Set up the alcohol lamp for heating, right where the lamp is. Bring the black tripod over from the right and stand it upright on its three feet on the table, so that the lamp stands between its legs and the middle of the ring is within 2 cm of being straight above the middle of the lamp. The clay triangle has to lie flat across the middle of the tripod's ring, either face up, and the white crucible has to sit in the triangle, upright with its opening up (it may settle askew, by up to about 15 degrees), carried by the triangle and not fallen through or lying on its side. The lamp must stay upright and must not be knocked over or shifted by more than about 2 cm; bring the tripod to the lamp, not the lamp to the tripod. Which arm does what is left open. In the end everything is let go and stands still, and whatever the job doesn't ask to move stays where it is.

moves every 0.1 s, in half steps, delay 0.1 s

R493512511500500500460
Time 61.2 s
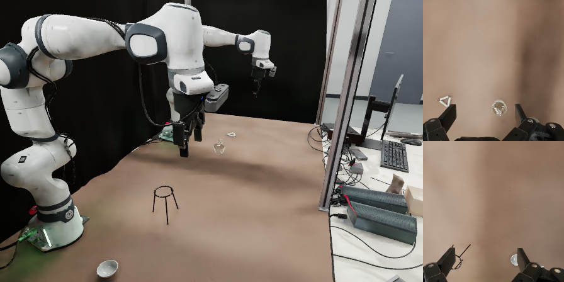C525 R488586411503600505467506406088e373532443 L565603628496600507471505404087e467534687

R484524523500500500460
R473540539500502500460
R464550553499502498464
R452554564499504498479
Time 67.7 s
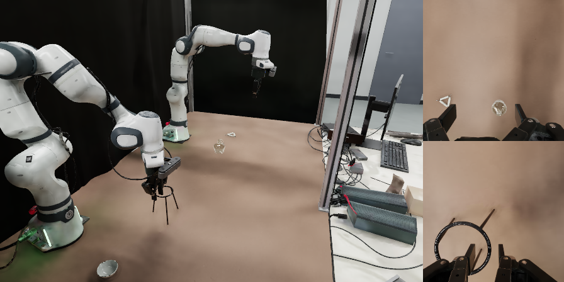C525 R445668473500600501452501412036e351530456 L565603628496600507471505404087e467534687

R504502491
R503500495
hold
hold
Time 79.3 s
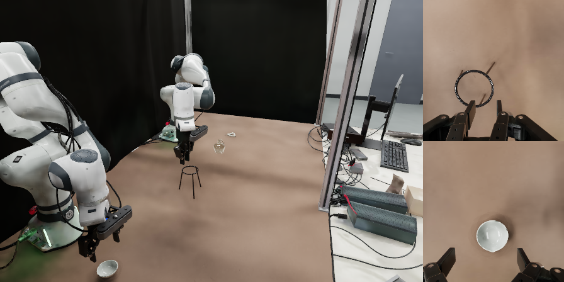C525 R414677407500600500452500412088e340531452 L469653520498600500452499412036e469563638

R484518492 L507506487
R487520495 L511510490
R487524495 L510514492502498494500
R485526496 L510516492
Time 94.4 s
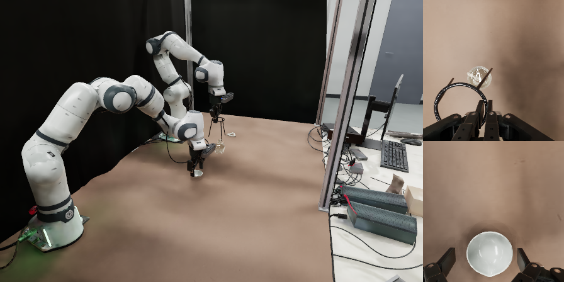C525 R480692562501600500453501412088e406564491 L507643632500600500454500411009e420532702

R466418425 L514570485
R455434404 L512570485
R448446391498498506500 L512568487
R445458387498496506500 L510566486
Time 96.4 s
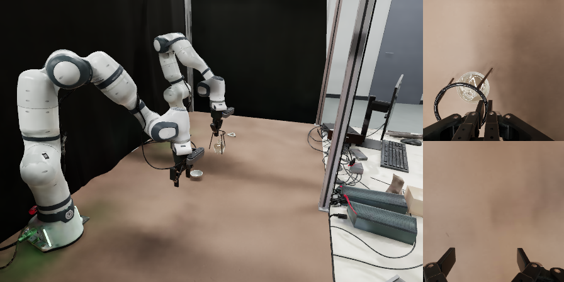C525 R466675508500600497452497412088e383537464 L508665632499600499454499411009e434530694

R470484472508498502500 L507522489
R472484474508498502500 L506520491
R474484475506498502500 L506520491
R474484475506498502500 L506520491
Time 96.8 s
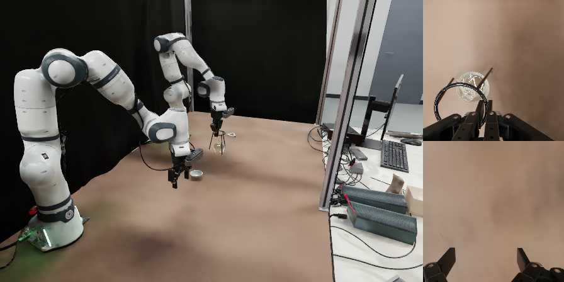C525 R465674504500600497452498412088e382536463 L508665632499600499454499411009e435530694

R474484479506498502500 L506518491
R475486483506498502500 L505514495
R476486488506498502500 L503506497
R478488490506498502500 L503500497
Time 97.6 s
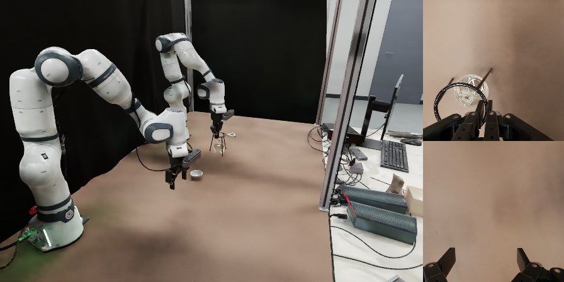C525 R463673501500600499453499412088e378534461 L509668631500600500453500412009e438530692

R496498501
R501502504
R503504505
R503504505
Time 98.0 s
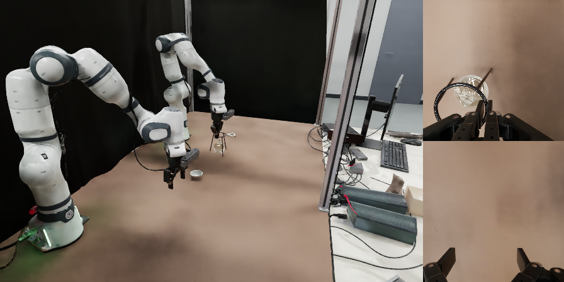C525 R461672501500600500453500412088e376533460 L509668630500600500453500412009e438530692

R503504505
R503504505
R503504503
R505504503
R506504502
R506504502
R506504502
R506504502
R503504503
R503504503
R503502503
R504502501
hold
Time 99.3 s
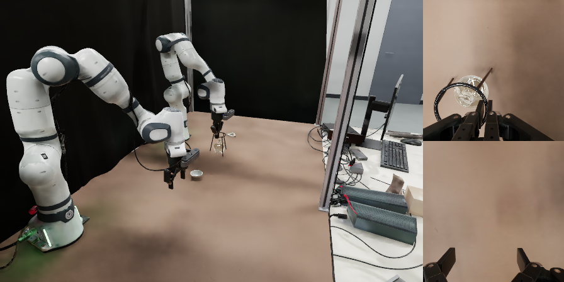C525 R462672501500600500453500412088e377534460 L509668630500600500453500412009e438530692

hold
hold
hold
hold
L500498500500500500521
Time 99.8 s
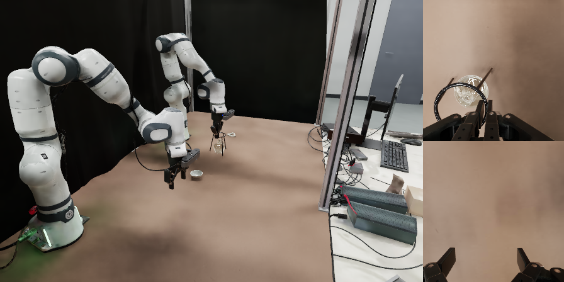C525 R462672501500600500453500412088e377534460 L509668631500600500453500412009e438530692

L500498500500500500520
L500498500500500500521
L500498500500500500510
hold
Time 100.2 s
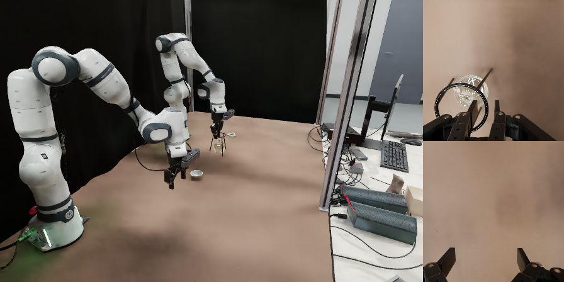C525 R462672501500600500453500412088e377534460 L509667630500600500453500412030e438530692

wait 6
L499482502
L499462502
L506442516
L510426532
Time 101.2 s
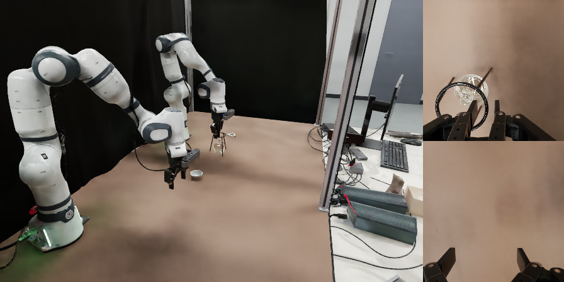C525 R462672501500600500453500412088e377534460 L509666630498600501453500412030e437530693

L517434560
L521448580497504495500
L523470595497506495495
L521490603497508495495
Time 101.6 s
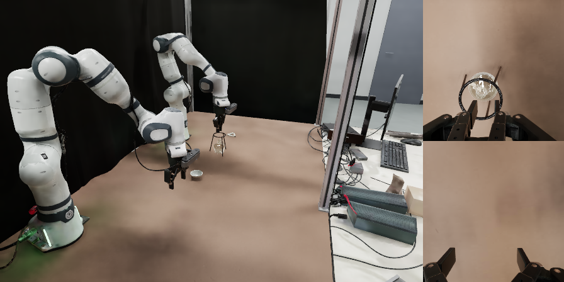C525 R462672501500600500453500412088e377534460 L513658637498600501455500411029e432530697

L519502604497508497500
L517508603497508497500
L518508600497508495500
L521508596498508493500
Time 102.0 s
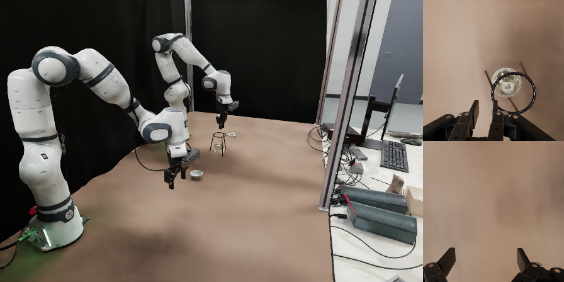C525 R462672501500600500453500412088e377534460 L517659652497600501455500411025e429530699

L523506595498510493500
L523506593496510493500
L526506591496510493500
L526508591496508493500
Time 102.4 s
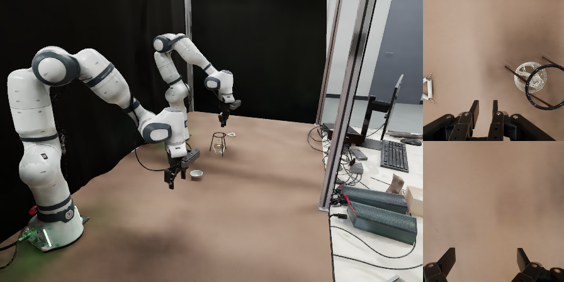C525 R462672501500600500453500412088e377534460 L521661667496600502453500411025e429530700

L524508589496508493500
L524510589496508493500
L527512588496510493500
L527516588498510493500
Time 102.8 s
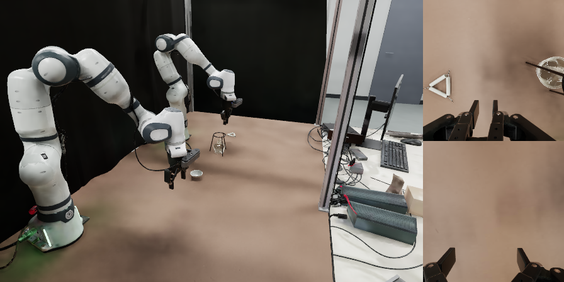C525 R462672501500600500453500412088e377534460 L525662681497600501453500412025e429530701

L529520586498508493500
L530524584497508495500
L530536582497508497500
L533546581499510498500
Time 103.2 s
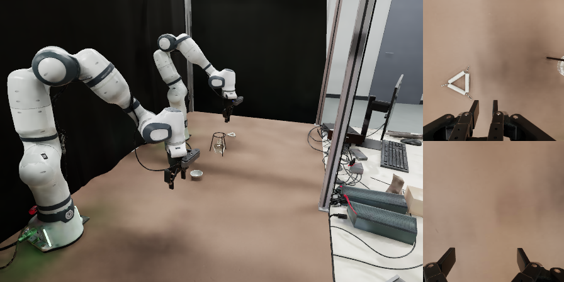C525 R462672501500600500453500412088e377534460 L529663695499600501452500412025e431530702

L533560571499510498500
L533566558499508498500
L529560540500508500500
L523558524500508500500
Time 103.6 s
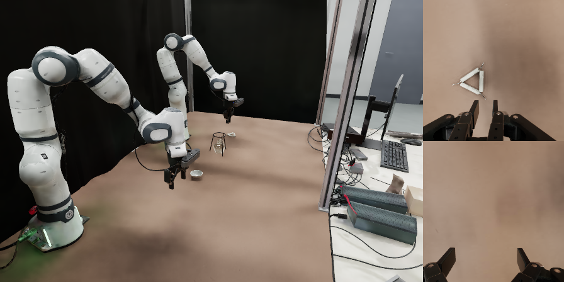C525 R462672501500600500453500412088e377534460 L531670706499600500451500413025e439530702

L521552514501508498500
L518548509499506496500
L514542508499506496500
L511534507499506498500
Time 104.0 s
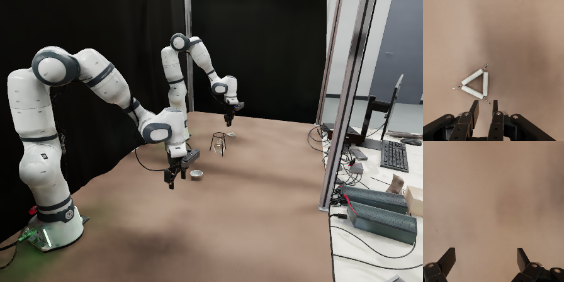C525 R462672501500600500453500412088e377534460 L533677708499600501450500413025e448530702

L509530504499506498500
L512526503499506498500
L512526501499506496500
L512526501497506495500
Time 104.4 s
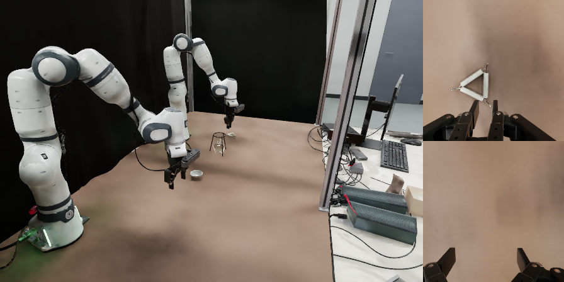C525 R462672501500600500453500412088e377534460 L533680709498600501450500413025e453530702

L510524501497506495500
L509518498497504497500
L509512498
L509508496497504495500
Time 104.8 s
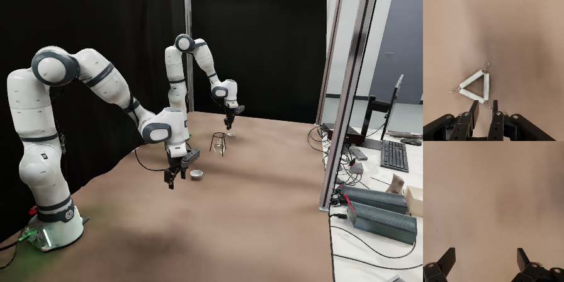C525 R462672501500600500453500412088e377534460 L533683709498600501450500414025e456531702

L511506497497504495500
L509506496497504495500
L505508497
L503506497
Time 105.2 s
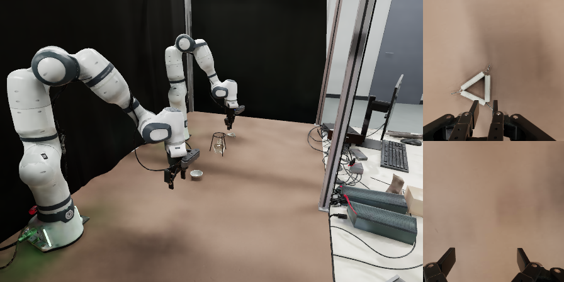C525 R462672501500600500453500412088e377534460 L534683709499600501448501414025e456531702

L499504496
L499502496
L499500496
L499498496
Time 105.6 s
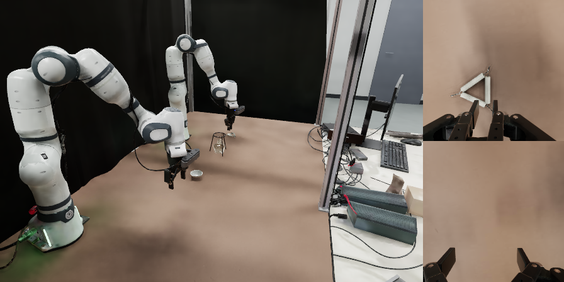C525 R462672501500600500453500412088e377534460 L534684709500600500448500415025e457531702

hold
hold
hold
L502514499
L506528500
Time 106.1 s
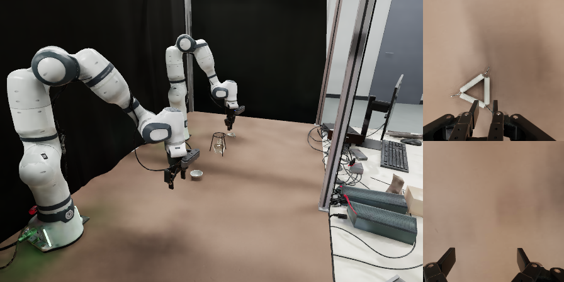C525 R462672501500600500453500412088e377534460 L535684709500600500448500415025e458531702

L507542498
L506548500
L506542502
L506536502
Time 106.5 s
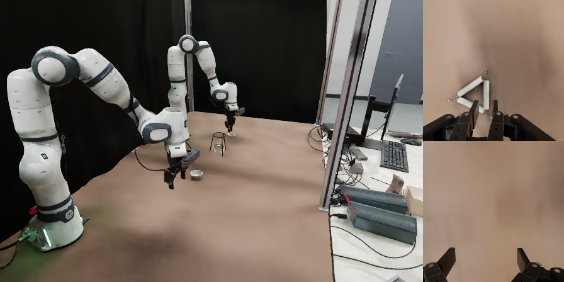C525 R462672501500600500453500412088e377534460 L535688708501600500448500414025e462532701

L508528500
L511522499
L511520499
L511520499
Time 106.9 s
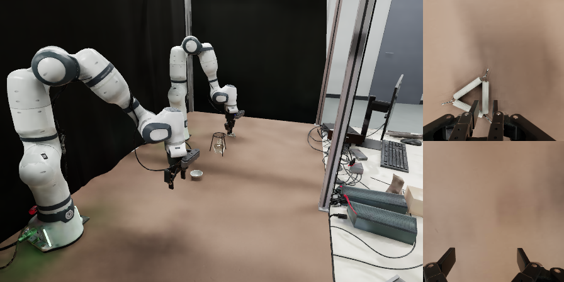C525 R462672501500600500453500412088e377534460 L535692709500600500448500414025e467533701

L509520496
L509518496
L510516494
L510514494
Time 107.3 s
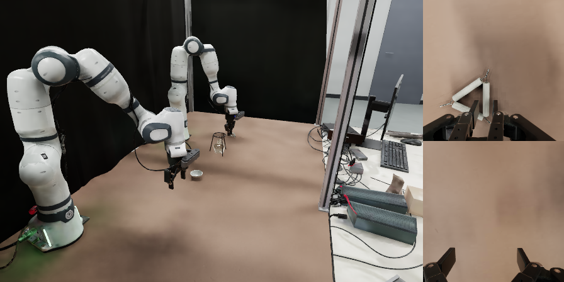C525 R462672501500600500453500412088e377534460 L535694709500600500449500414025e470534700

L510510492
L508508492
L508506492
L508504492
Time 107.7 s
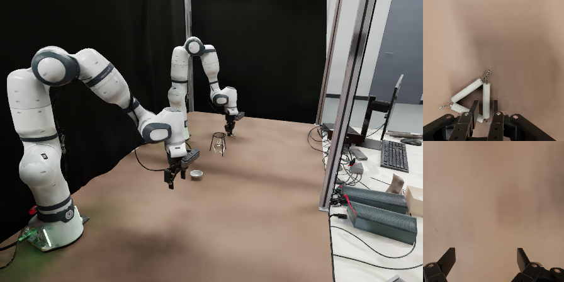C525 R462672501500600500453500412088e377534460 L535695709500600500449500414025e472535700

L508504492
L508504492
L508504494
L504504499
hold
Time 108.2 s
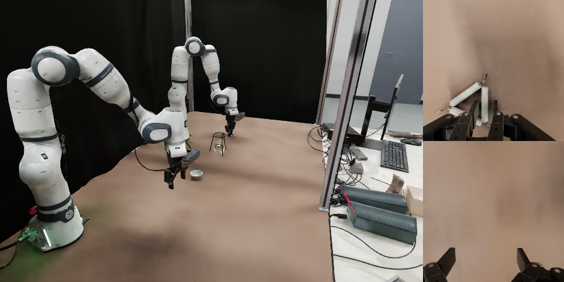C525 R462672501500600500453500412088e377534460 L536696708500600500448500415025e472535700

L499500504
L499498504
hold
hold
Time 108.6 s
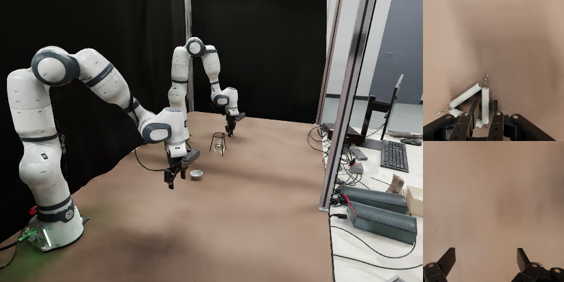C525 R462672501500600500453500412088e377534460 L536696708500600500448500415025e473535700

hold
L498498499500502500475
L498498499500502500475
L498498499500500500477
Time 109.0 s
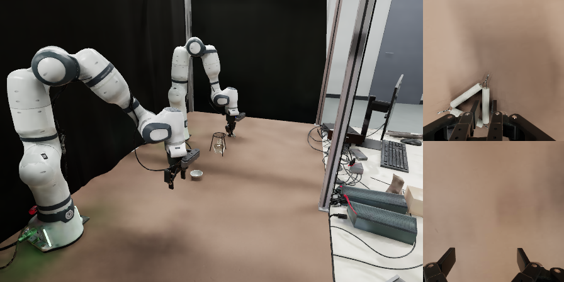C525 R462672501500600500453500412088e377534460 L536696708500600500448500415016e473535700

L498498499500500500490
L498498499500500500490
L498498499500500500490
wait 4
L498480499
L498460499
L498432499
L498406501
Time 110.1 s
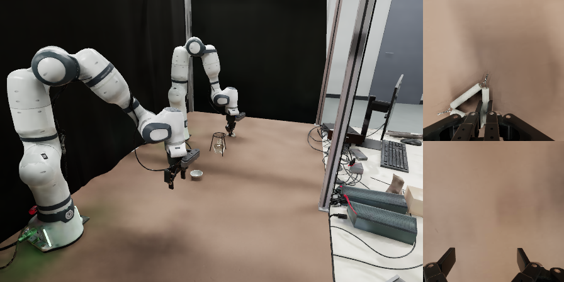C525 R462672501500600500453500412088e377534460 L536695708500600500447500415010e471535700

L496388501
L494380500
L487382493
L484388483
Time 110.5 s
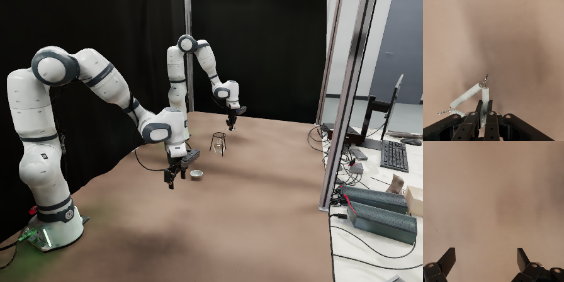C525 R462672501500600500453500412088e377534460 L537682707499600499446499416010e458531701

L476400467
L471410451
L465428435
L460442424
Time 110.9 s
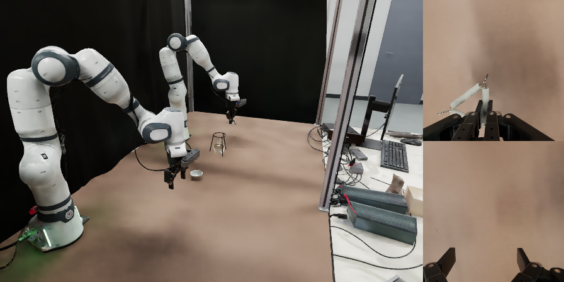C525 R462672501500600500453500412088e377534460 L535668702499600498447498415010e442529701

L456458416
L455468412
L456474408
L456478406
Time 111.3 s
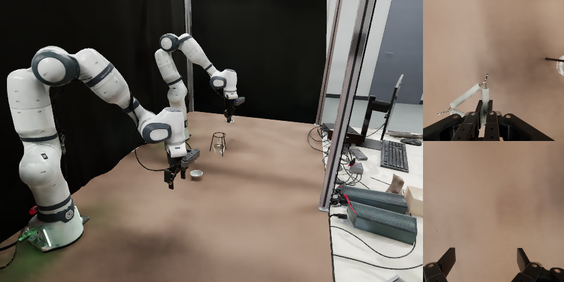C525 R462672501500600500453500412088e377534460 L531663691499600500446500416010e433530701

L457478404498494499490
L457476404498494499490
L457476404498494499490
L457474404498494499490
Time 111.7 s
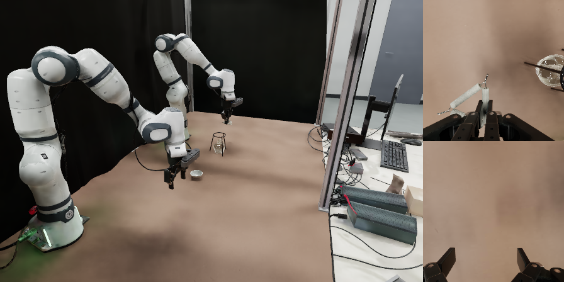C525 R462672501500600500453500412088e377534460 L526661677499600501445500416010e428531700

L457474404499494498490
L456474406499494498490
L459474405498494499490
L459472405498494499490
